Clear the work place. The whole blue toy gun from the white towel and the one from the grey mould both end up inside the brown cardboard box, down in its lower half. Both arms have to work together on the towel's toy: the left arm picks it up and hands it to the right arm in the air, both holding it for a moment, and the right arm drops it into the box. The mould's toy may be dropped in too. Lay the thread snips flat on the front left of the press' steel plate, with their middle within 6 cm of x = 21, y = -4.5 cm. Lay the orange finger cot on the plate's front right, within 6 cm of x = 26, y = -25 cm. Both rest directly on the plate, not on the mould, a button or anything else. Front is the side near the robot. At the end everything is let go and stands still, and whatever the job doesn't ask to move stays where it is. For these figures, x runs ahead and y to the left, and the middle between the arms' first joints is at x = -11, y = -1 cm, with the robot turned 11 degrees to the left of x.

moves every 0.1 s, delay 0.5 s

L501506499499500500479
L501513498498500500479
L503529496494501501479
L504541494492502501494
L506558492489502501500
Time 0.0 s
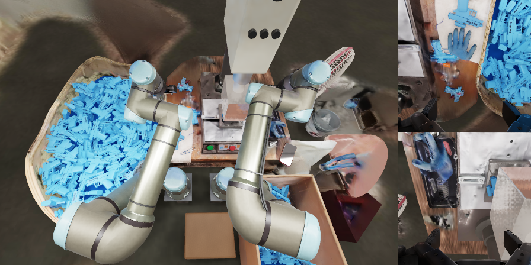C563 R596668395499587549400501497088 L459668392501587549400502498088

L506566491488502501500
L507571490486502501500
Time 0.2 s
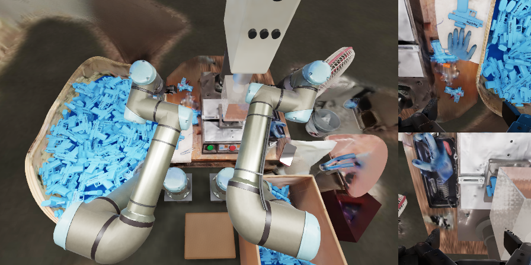C563 R596668395499587549400501497088 L459669392501588548400502498080

L507571490486503501500
L507572490486503501500
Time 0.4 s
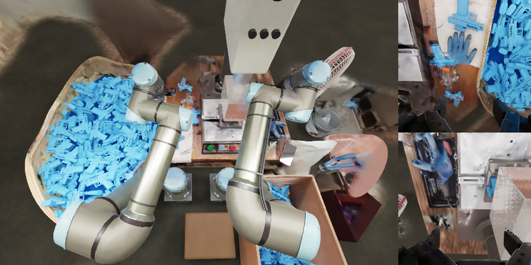C563 R596668395499587549400501497088 L459675391501589545400501499067

L506572490487503502500
L507571490487502502500
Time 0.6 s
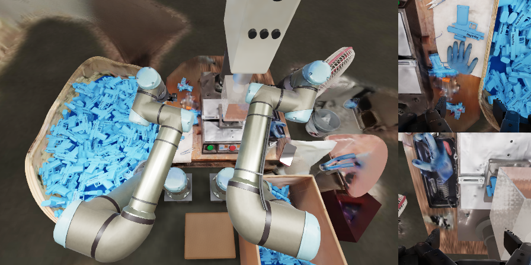C563 R596668395499587549400501497088 L461685389501592539400501500066

L507571490486503501500
L506563491487502501500
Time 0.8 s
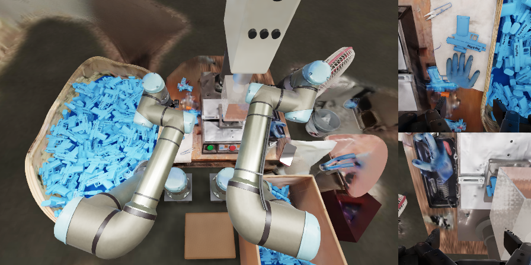C563 R596668395499587549400501497088 L462698388501595530400501501066

L505556492489502501500
L504538494493501501500
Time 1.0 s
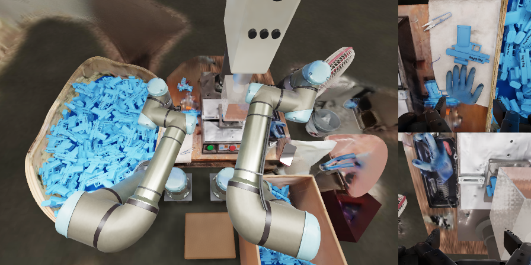C563 R596668395499587549400501497088 L463711386501598522400500503066

L503526496495501500500
L501511498
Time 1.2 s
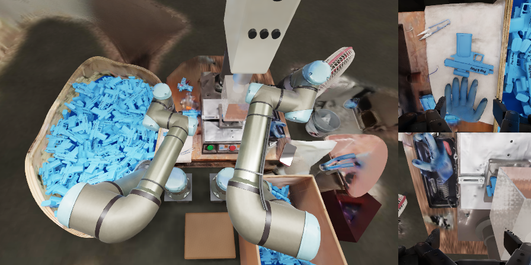C563 R596668395499587549400501497088 L464724384500599514400500505066

L500505499
hold
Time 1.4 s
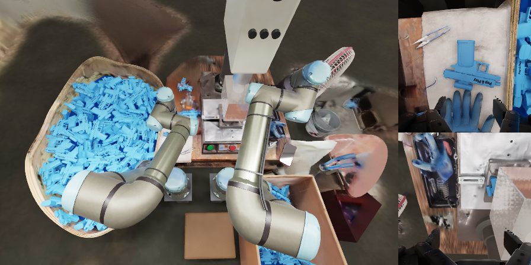C563 R596668395499587549400501497088 L465733383501600507400500506066

hold
hold
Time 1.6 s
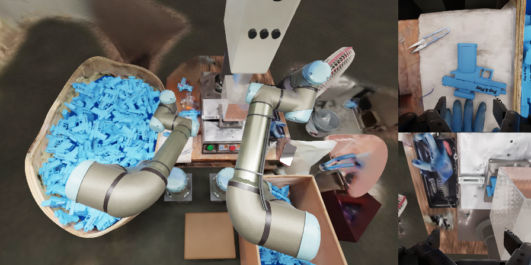C563 R596668395499587549400501497088 L466742382500600502400500507066

L500504494
L499508488
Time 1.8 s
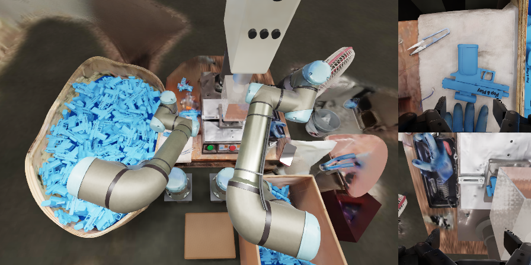C563 R596668395499587549400501497088 L466744381500600500400500507066

L498519472
L497527461
L497536461
L498539470
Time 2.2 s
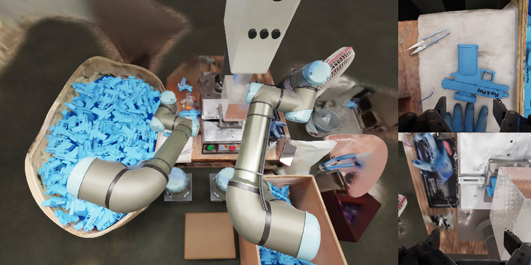C563 R596668395499587549400501497088 L466744381500600500400500507066

L499539484
L500537493
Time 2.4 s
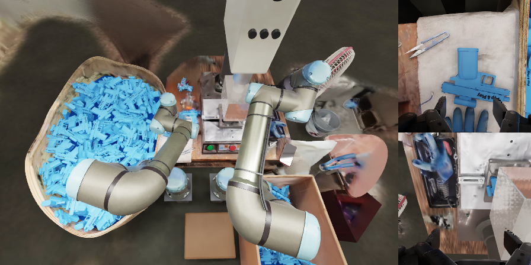C563 R596668395499587549400501497088 L466746378500600500400500507066

L500527500
L500520500
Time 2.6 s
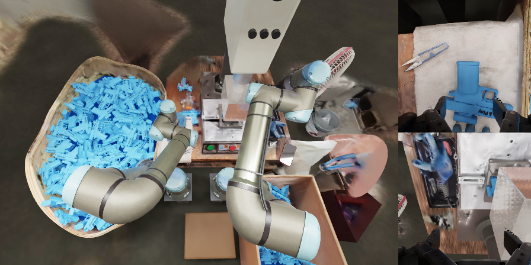C563 R596668395499587549400501497088 L466752371500600500400500507066

L500509500
L500504499
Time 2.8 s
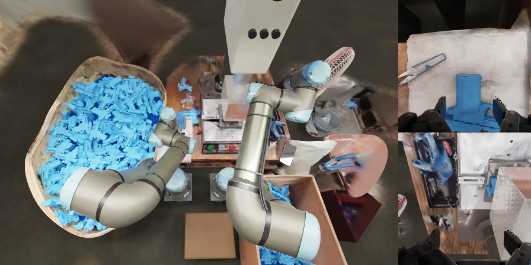C563 R596668395499587549400501497088 L466759366500600500400500507066

hold
hold
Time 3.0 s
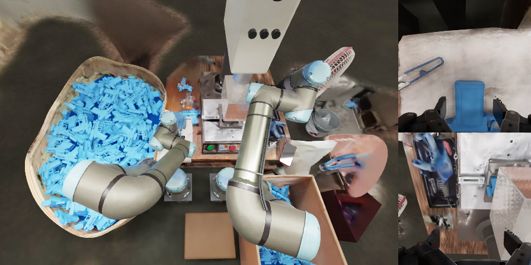C563 R596668395499587549400501497088 L466765365500600500400500507066

hold
hold
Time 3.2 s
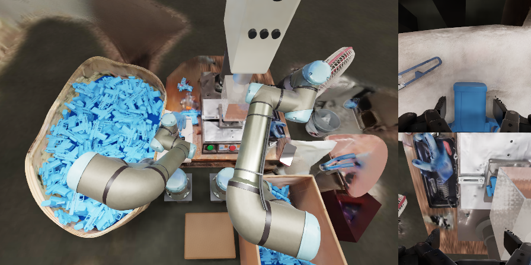C563 R596668395499587549400501497088 L466768365500600500400500507066

R499502495499500501462 L500501500500500500460
R497503489498500503462 L500502500500500500460
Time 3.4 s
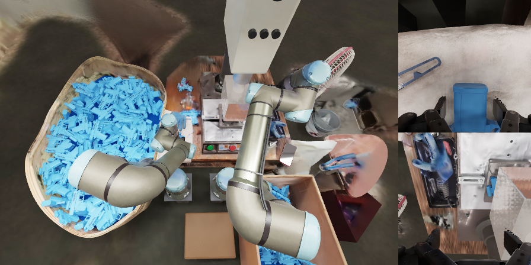C563 R596668395499587549400501497088 L466769365500600500400500507066

R493508474496499507464 L500502500500500500460
R490510464495499510480 L500501500500500500460
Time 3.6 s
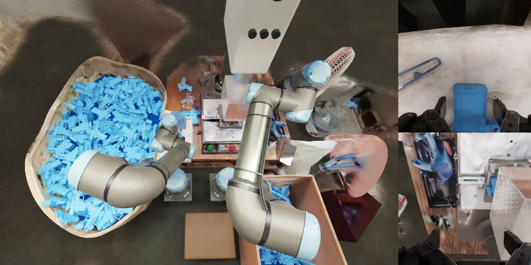C563 R596668395499587549400501497088 L465769365500600500400500507066

R486515449493499515500 L500494500500500500460
R482518443491499517500 L500488500500500500460
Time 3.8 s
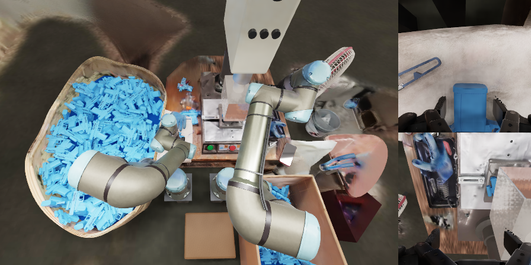C563 R595668395499587549400501497087 L466769365500600500400500507066

R475521446490498519500 L503470500500499498460
R469521455490498519500 L506458499499499495490
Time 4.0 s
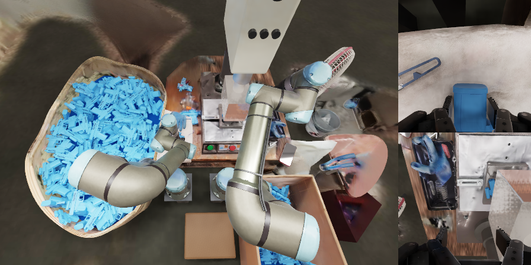C563 R595668393497588548400498497062 L466769365500600500400500507048

R459522471490498520500 L513441497498497488490
R452522480489498520500 L518435495497497484490
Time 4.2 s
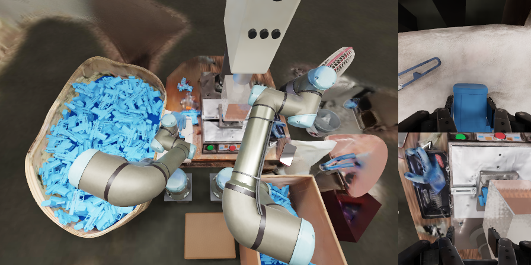C563 R593671386491589544400491496050 L465769365500600500400500507046

R443523497490498519500 L529433493496496481490
R439522506490498519500 L536437492496496480490
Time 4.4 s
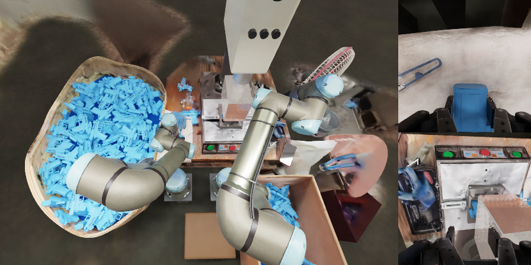C563 R590674375480590539402480496050 L466766365500600500400500507046

R436523513490498519500 L549448490496496480490
R436522514490498519500 L557456489496495480490
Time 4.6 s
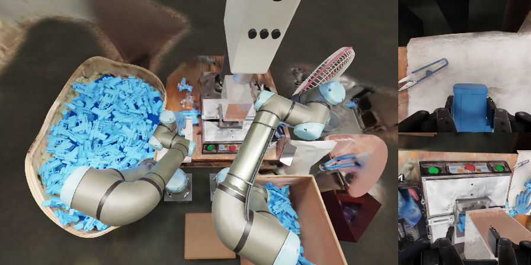C563 R584678367469590532405468497050 L467758364504600499400504506046

R444520513491498516500 L565465487496496481490
R451517512493499513500 L566467488496496481490
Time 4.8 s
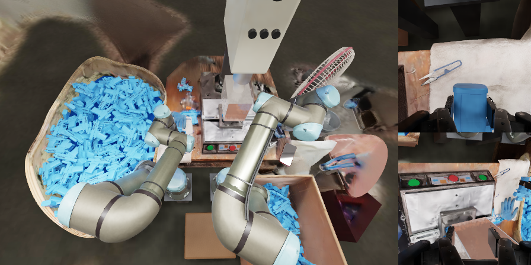C563 R575682364458587525410457498050 L471746363515599497401515504046

R468511508495499509500 L567469488496496481490
R478508505497499506500 L566469488495496481490
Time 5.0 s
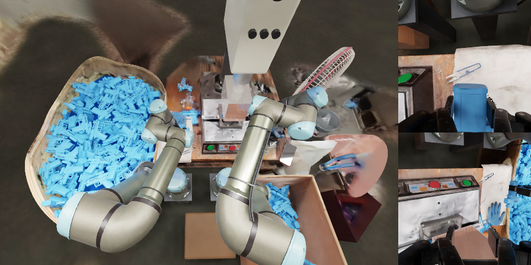C563 R564686365448583519415447500050 L478735362528596495404528501046

R491503502498499503500 L559472488496497483490
R496502501 L552476489497497486490
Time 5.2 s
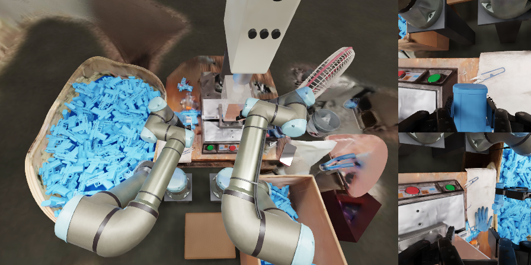C563 R553690367438578513422437503050 L489728360539592494408539497046

L535484493498498490490
L524489495498498493490
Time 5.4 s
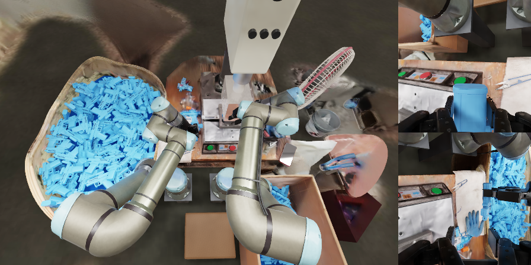C563 R545693369433573509427432506050 L501722359550586494414550494046

L510495499499500497490
L505498499
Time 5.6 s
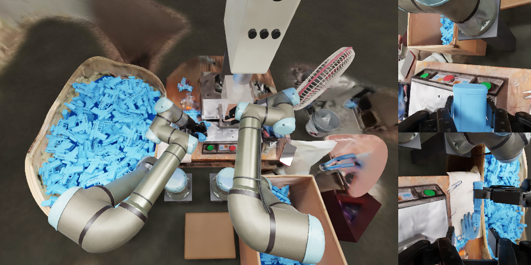C563 R541694369430571507429430506050 L513716357561579493421560490046

hold
hold
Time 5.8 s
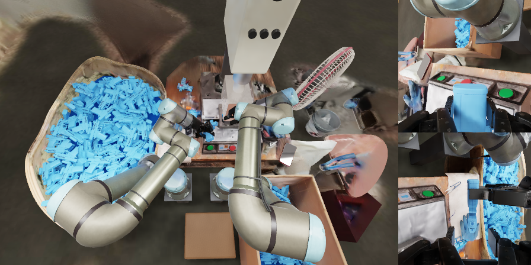C563 R541694369430571507430429507050 L520713356566575493425565489046

hold
R494505501
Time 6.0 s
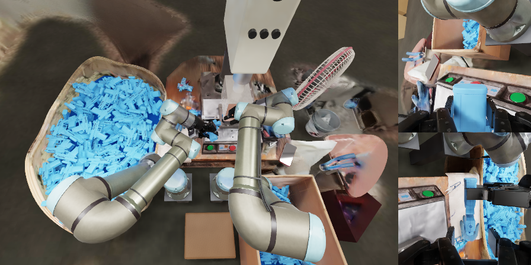C563 R541694369430571506430429507050 L525711355570571493428569487046

R489511501
R477524502
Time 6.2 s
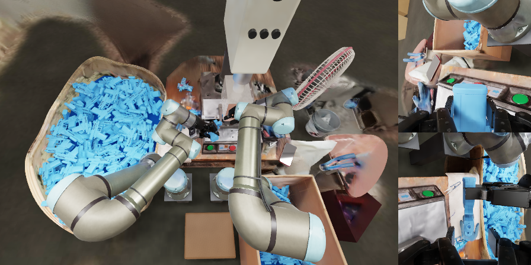C563 R541694370430571507430429507050 L526711355570571492429569487046

R470532503
R471530503
R479521503
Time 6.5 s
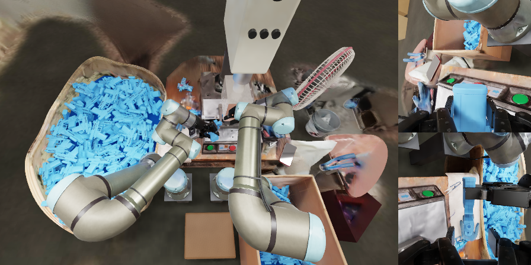C563 R541694370430571507430429507050 L526711355570571492429569487046

R490509501
R496505500
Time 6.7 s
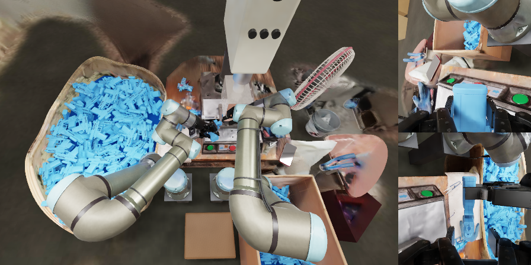C563 R539696370430571507430429507050 L526711355570571492429569487046

hold
hold
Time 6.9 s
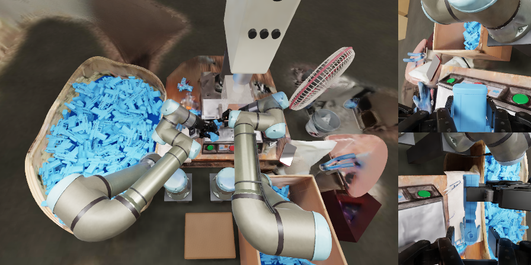C563 R534701370430571507430429507050 L526711355570571493429569487046

hold
R499501500500501500460
